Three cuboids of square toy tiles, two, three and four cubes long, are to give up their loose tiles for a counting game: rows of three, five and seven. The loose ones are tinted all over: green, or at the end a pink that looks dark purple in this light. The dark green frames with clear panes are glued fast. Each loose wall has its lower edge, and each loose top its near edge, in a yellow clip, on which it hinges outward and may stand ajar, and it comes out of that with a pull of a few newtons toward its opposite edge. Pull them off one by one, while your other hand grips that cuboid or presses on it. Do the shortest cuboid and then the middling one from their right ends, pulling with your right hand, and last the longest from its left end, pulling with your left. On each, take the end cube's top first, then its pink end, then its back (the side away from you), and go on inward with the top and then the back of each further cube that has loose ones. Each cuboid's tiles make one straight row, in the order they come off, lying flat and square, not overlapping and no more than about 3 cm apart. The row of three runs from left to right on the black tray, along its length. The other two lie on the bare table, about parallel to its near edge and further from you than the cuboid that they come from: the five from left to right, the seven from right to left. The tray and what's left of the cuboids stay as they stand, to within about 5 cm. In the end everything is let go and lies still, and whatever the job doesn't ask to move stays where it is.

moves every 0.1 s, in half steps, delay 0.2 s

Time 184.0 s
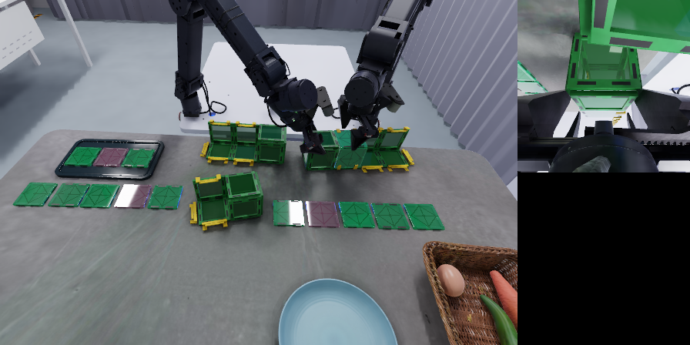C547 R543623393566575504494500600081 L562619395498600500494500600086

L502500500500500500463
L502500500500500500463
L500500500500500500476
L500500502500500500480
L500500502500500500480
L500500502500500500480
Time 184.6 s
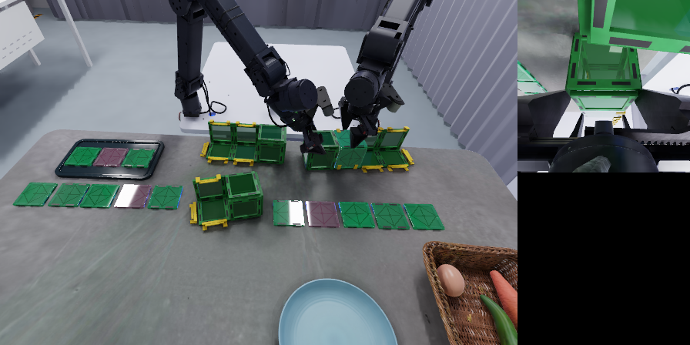C547 R543623393566575504494500600081 L562619394499600500494500600071

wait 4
L500496496492500500490
L500494492482500499490
L501492482482500499490
L502492468486498499490
L502494458490498501490
L503492448490500501490
L501490452490500499490
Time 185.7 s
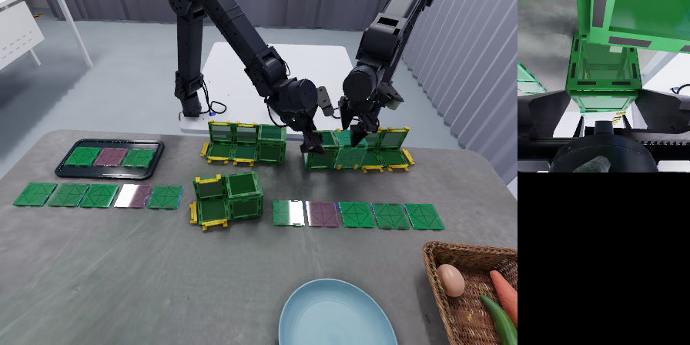C547 R543623393566575504494500600081 L562618394499600494494506600071

L500490462492502498490
L505482482
L513470483
L535470472
L554478461502504500490
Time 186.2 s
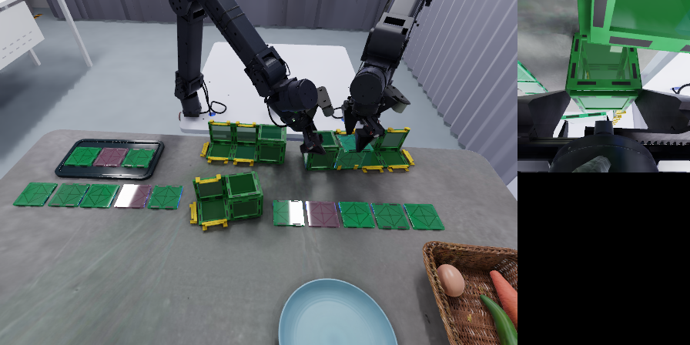C547 R543623393566575504495500600081 L562616387499600490493510599071

L560486457502506500490
L558494455502508502490
L558498453502508502490
L560500453502508500490
L536498468502508500490
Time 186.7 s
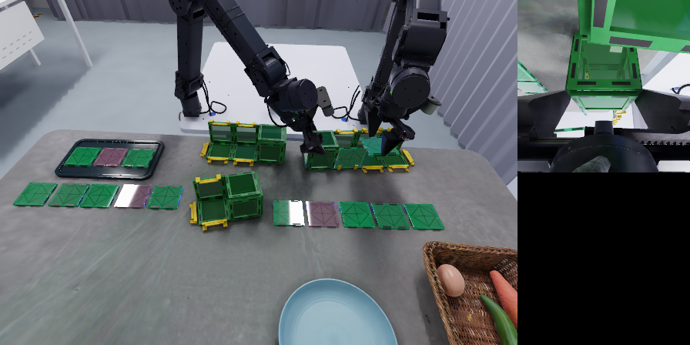C547 R543623393566575504494500600081 L574612379499600491493509599071

L536506468502506500490
L548514461
L562520453500506500490
L538510464498506500490
L534516464498506502490
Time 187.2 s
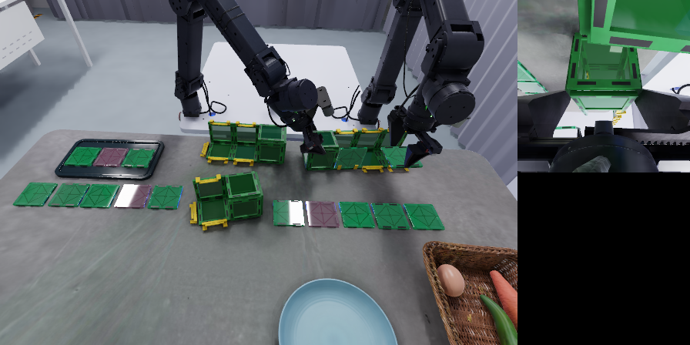C547 R543623393566575504494500600081 L587614370499600495495505600071

L544524460
L559534451500504500490
L538520464
L536520464498506500490
L546524460
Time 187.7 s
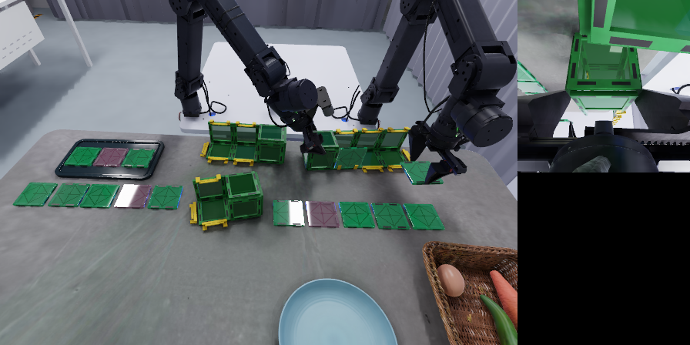C547 R543623393566575504494500600081 L598619362499600497497503600071

L560534453500504500490
L538522466
L536522466498506498490
L548526459
L558534453500504500490
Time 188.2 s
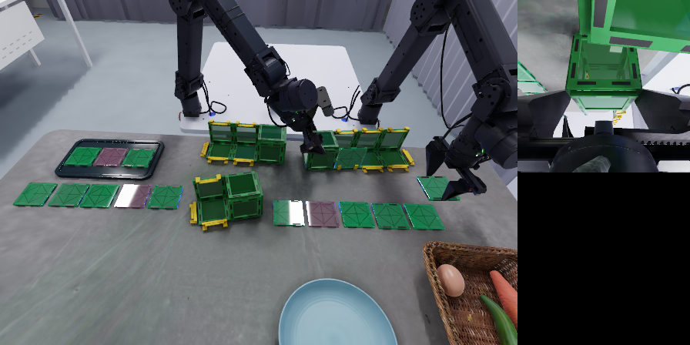C547 R543623393566575504494500600081 L607625355498600498499502600071

L542524468
L531522474
L527524475500504500490
L529528474
L525524479
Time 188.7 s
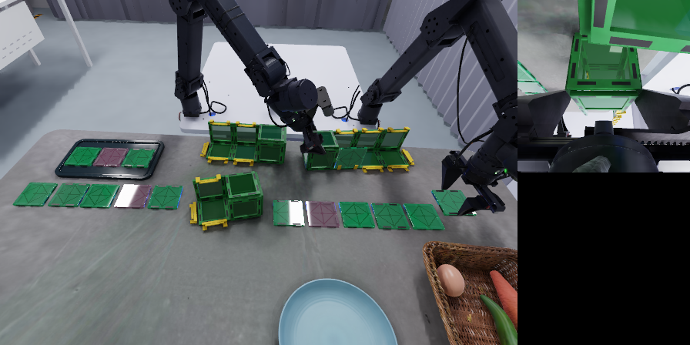C547 R543623393566575504494500600081 L616630348498600499500501600071

L519518483
L513518487
L509520489
L507520490
L508520492
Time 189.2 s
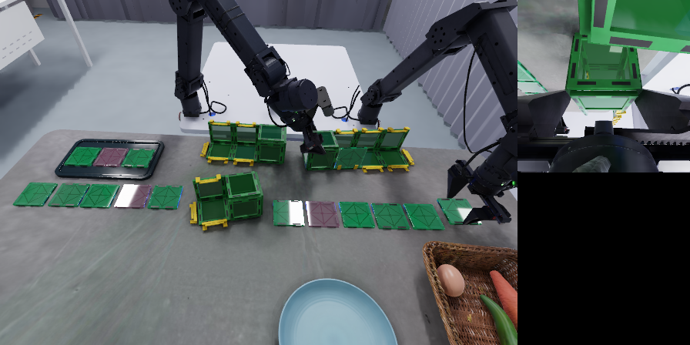C547 R543623393566575504494500600081 L620634345498600500501500600071

L508520494
L506520494
L506514494
L506508494
L506506494
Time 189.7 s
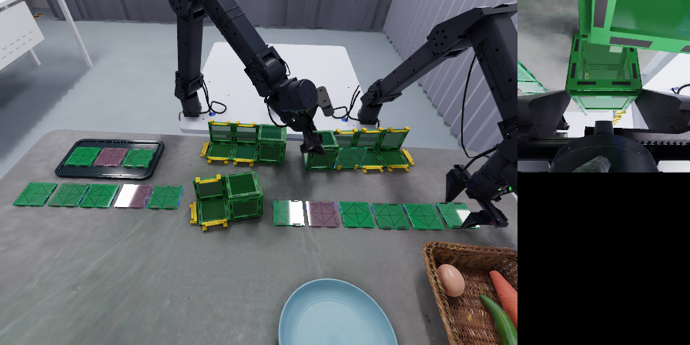C547 R543623393566575504494500600081 L621638345498600500501500600071

L506506494
L506506494
L504504496
L502500496
hold
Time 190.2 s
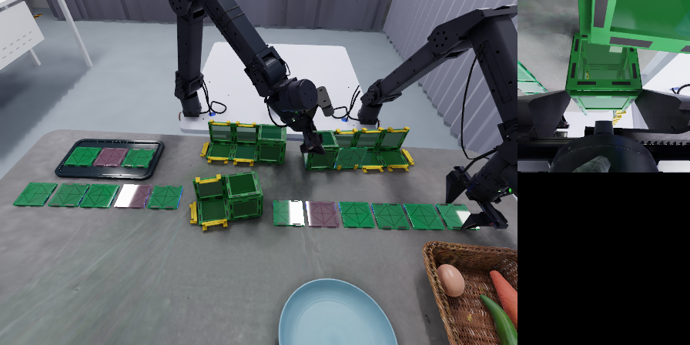C547 R543623393566575504494500600081 L621639344498600500501500600071

hold
hold
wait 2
L500500500500502500518
L500500500500502500518
L500500500500500500514
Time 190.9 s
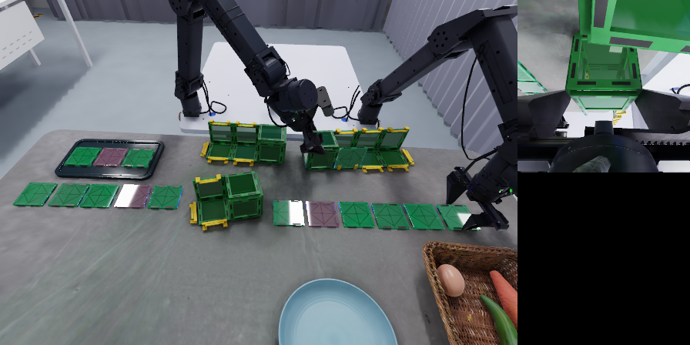C547 R543623393566575504494500600081 L621639344498600499501501600071

hold
hold
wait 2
L496482504
L492464506500502500500
L477452521500518500500
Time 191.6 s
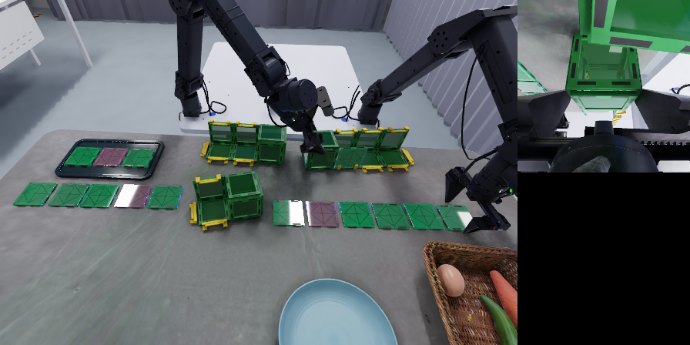C547 R543623393566575504494500600081 L621639344498600499502501600086

L462452532500534498500
L450458545502544498500
L448464547502546498500
L450462547500544498500
L452462547500544498500
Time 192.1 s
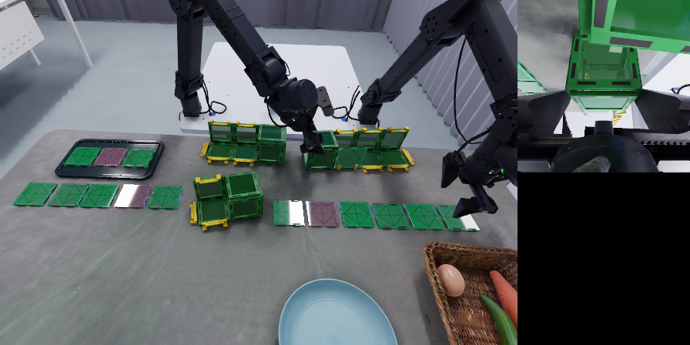C547 R543623393566575504494500600081 L614629350498600500521501598086

L452462547500544498500
L452464547500544498500
L452464547500546498500
L453464549500546498500
L453462549500544498500
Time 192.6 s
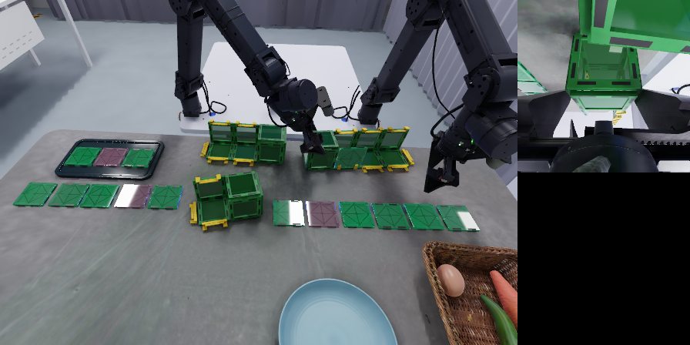C547 R543623393566575504494500600081 L603622360498600500549501587086

L453464549500544498500
L452470547500544498500
L453478549500544498500
L452488547500544498500
L452494547498544498500
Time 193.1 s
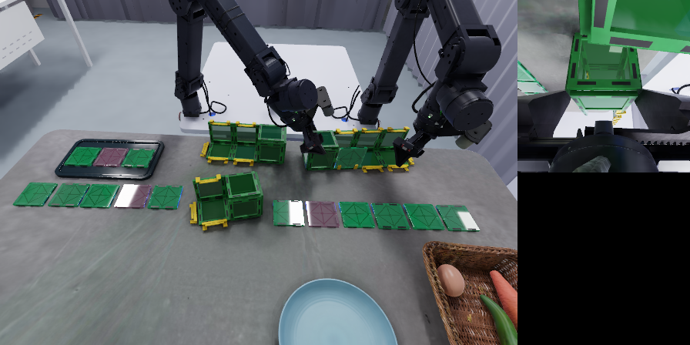C547 R543623393566575504494500600081 L592614371498600501576501565086

L452496547498544498500
L454496544498544498500
L452498545498544500500
L452500545498542500500
L458506540498540500500
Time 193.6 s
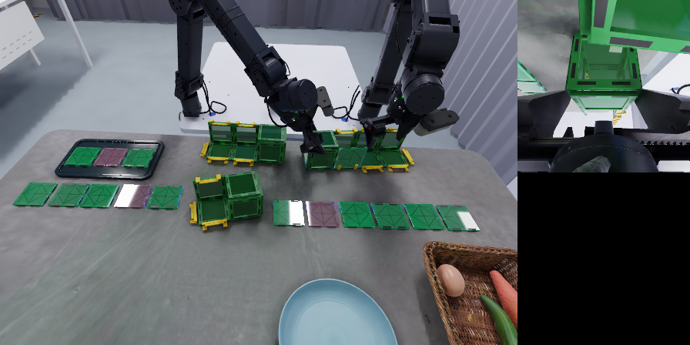C547 R543623393566575504494500600081 L579613383499600502595501532086

L464514534498536500500
L479540513496522500500
L490562497496510500500
L495544490
L496522460494502500500
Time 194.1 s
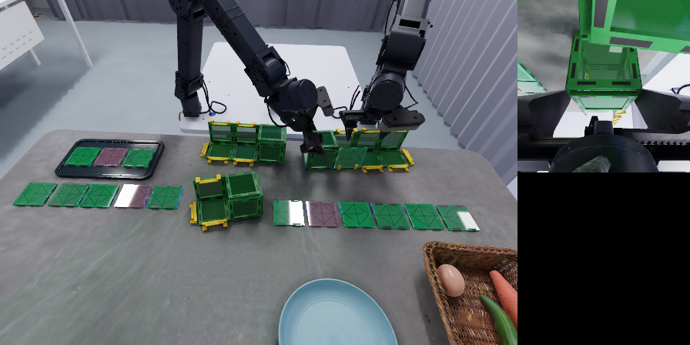C547 R543623393566575504494500600081 L571617392499600503600501508086

L499516436494502500500
L501514442
L499524448
L495536448
L496534454
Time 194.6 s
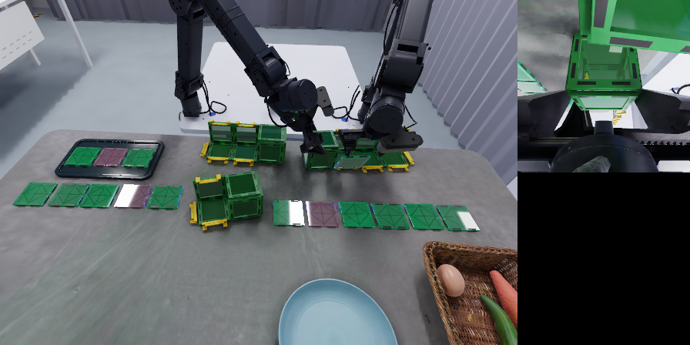C547 R543623393566575504494500600081 L571626383499600503600500507086

L488530467
L483528477
L481530483
L487518489
L486508493
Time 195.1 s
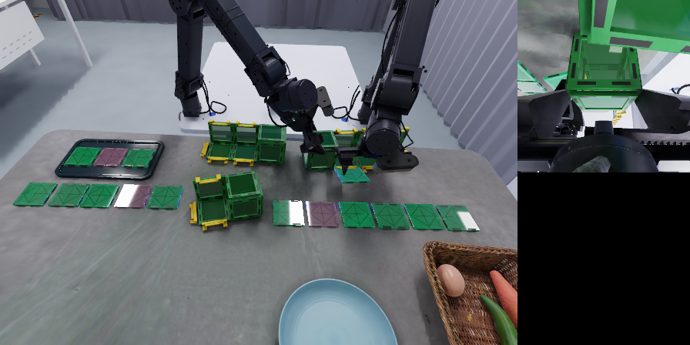C547 R543623393566575504494500600081 L569634376500600503600500506086

L482504495
L478502495
L482502495
L488506497
L494510496
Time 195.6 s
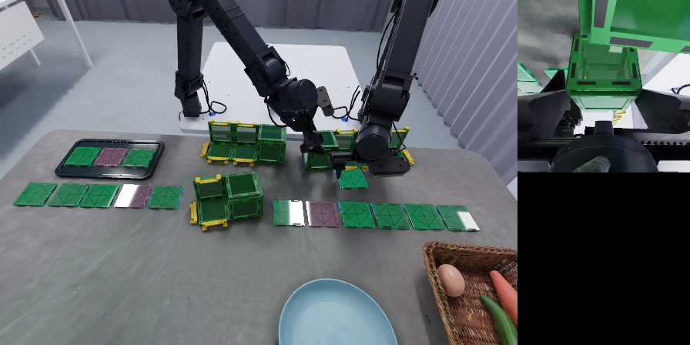C547 R543623393566575504494500600081 L565637375500600502600500505086

L496512496
L496508498
L496502498
hold
hold
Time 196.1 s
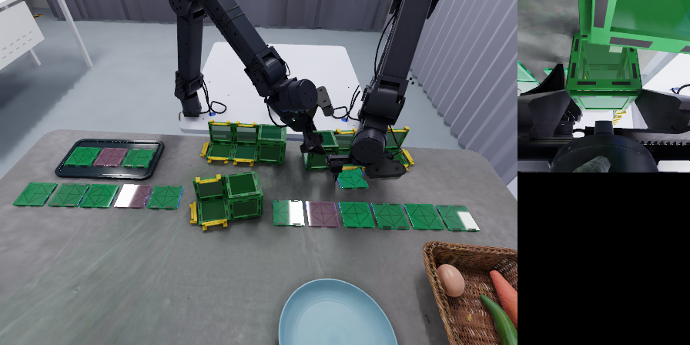C547 R543623393566575504494500600081 L564639375499600502600500506086

hold
L500500498498500500463
L500500498498500500463
L500500500498500500476
L500498500500500500480
L500500500500500500480
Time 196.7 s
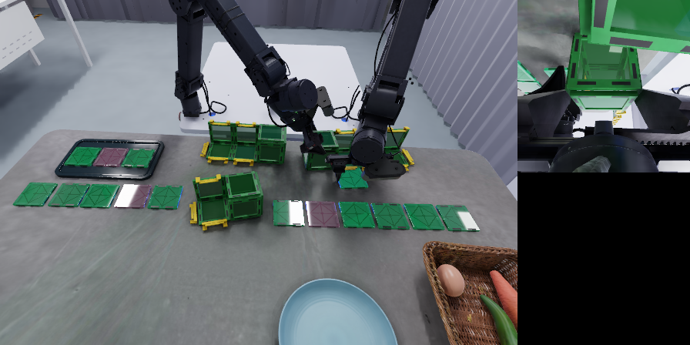C547 R543623393566575504494500600081 L564639374499600502600501506071

L500500500500500500480
L500496494490500501490
L500492492482500499490
L501490480482500499490
L502492468486500501490
L504492456490500501490
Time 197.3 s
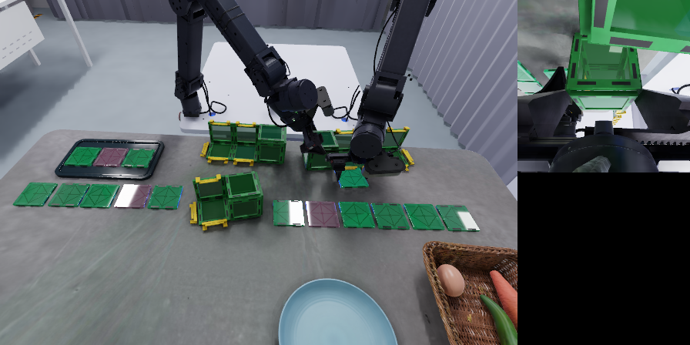C547 R543623393566575504494500600081 L564639374500600496600501506071

L501490446490500501490
L502490454492500500490
L501494476
L512488493502496500490
L520478495502492500490
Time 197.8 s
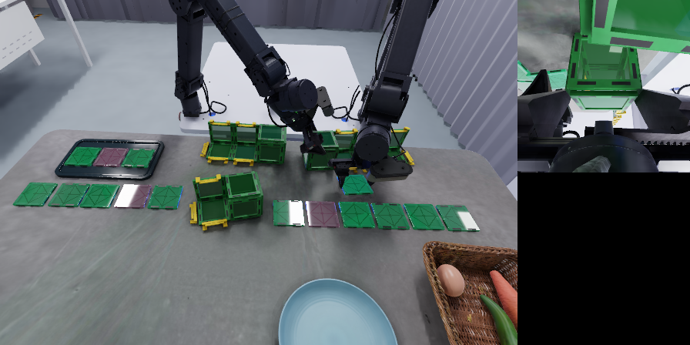C547 R543623393566575504494500600081 L564637366499600490600501507071

L544480490502478500490
L563488483502468500490
L545496488502476500490
L547498487502474502490
L555500485502468504490
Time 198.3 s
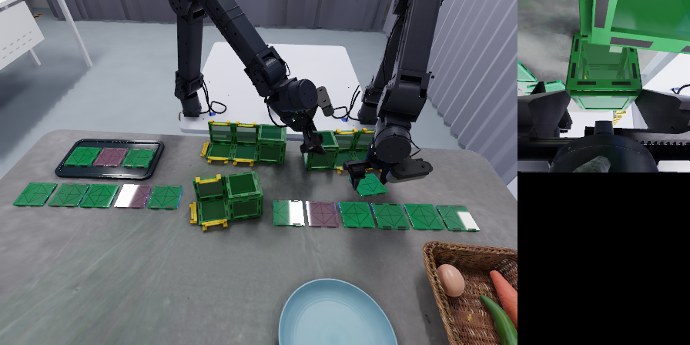C547 R543623393566575504494500600081 L571634364501600492598501518071

L547500487502474502490
L546500490504474502490
L553500485504470504490
L546500490502476502490
L548500489502474502490
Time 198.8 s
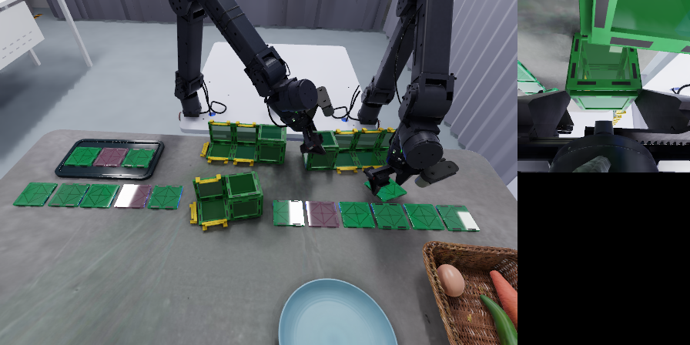C547 R543623393566575504494500600081 L584634361502600493591501541071

L553500485502470504490
L545500488502476502490
L546500490502474502490
L553500487504470504490
L546500490504476502490
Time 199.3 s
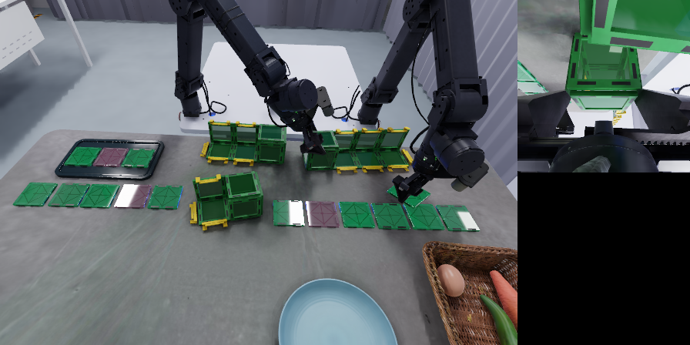C547 R543623393566575504494500600081 L596633357503600494580501560071

L548500489502474502490
L553500487504468504490
L546502492502474504490
L548502491502474504490
L553500487502470504490
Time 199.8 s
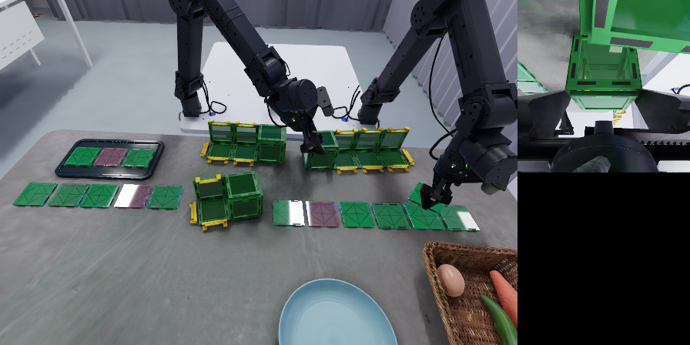C547 R543623393566575504494500600081 L607633354503600496567501575071

L544502490502476504490
L548502491504474504490
L553502487504468504490
L544502492502474504490
L548500495502472504490
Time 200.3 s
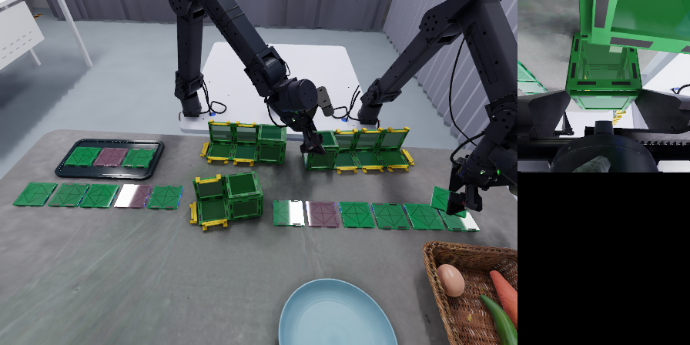C547 R543623393566575504494500600081 L619633350502600498548501588071

L554500489502468504490
L540502490502476504490
L546504494504474504490
L548502491504472506490
L542504494502476504490
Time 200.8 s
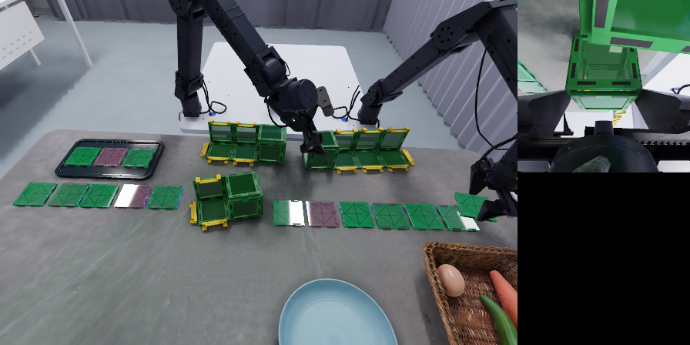C547 R543623393566575504494500600081 L632633346501600498526502596071

L536508500502476504490
L530512496502478504490
L528514495502480504490
L522512499502484504490
L512514501502490504490
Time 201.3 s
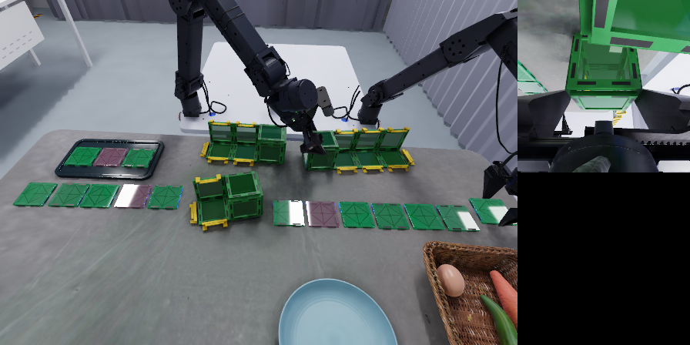C547 R543623393566575504494500600081 L641634344500600498508502600071

L504518502
L500520500
L502520500
L502522502
L502520502
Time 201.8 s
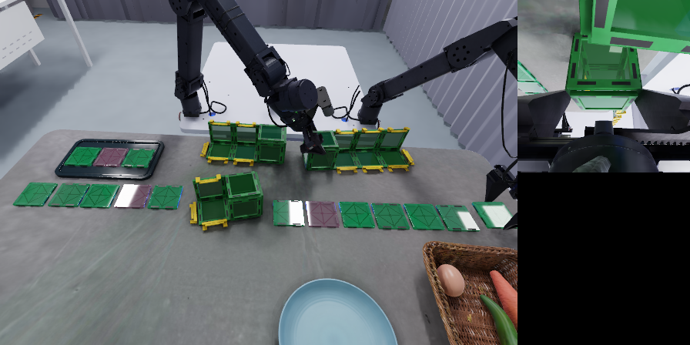C547 R543623393566575504494500600081 L644636343500600498502502600071

L502514502
L500508502
L500506504
L500506504
L500504504
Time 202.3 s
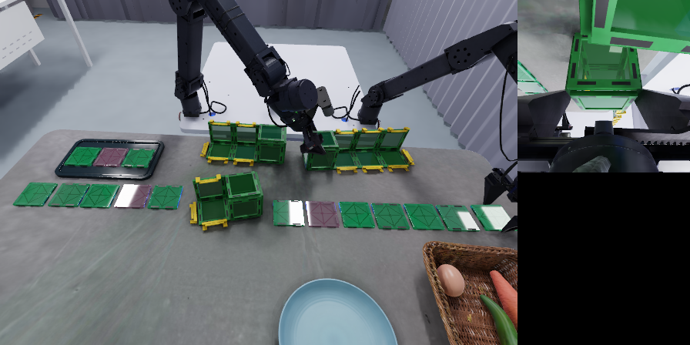C547 R543623393566575504494500600081 L644639343499600498502502600071

L500504502
L500504502
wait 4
R500500500500500500514 L500500500500500500518
R500500500500500500508 L500500500500500500518
R500500500500500500506 L500500500500500500513
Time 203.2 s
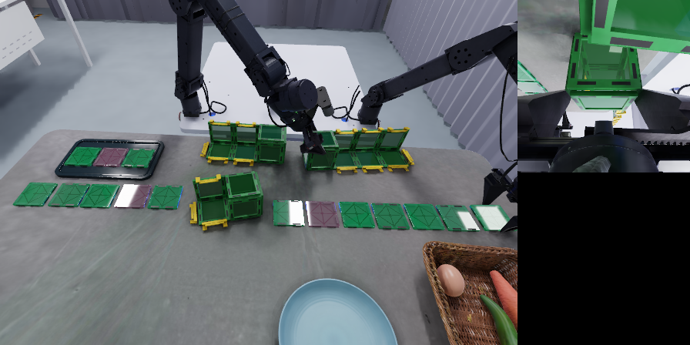C547 R543623393566575504494500600081 L644639343499600499502501600072

R500498492
R500498492
R500500492
R500498492
R498480492 L500478502
R494464492 L500458502
R488444495 L499426520
R484436495 L500402536
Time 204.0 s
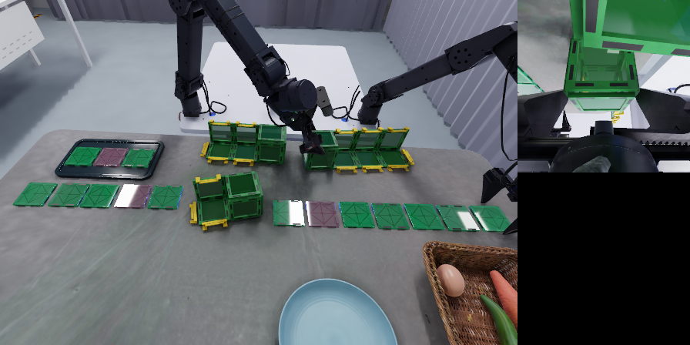C547 R543623394566575506493498600087 L644638343498600499502501600086

R468430504 L499396556
R456424510 L502404572
R459432512 L499430564
R468446510 L499448548
R482472505 L497474526
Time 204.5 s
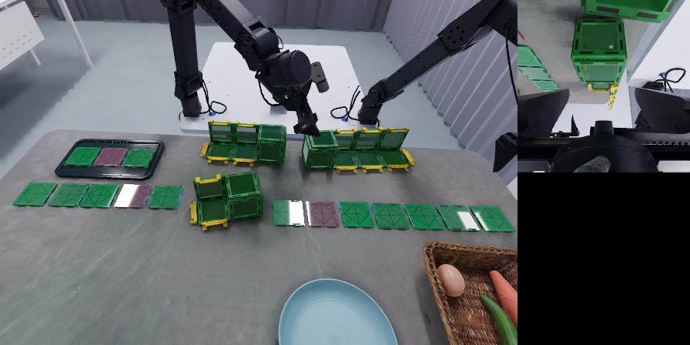C547 R537607395566575504494500600087 L645617354499600498501502600086

R492486500 L497488510
R498494498 L498494502
R500494496 L498496500
R500492496 L498496500
R500494498 L498496500
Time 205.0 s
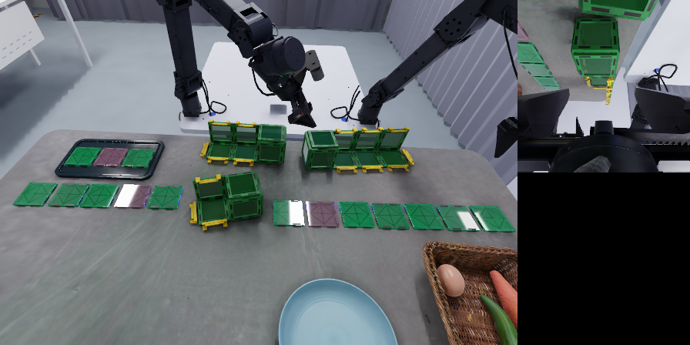C547 R534603396566575505494499600087 L645612358498600499501501600086

R500494498 L498496500
R500494498
R500496498
hold
hold
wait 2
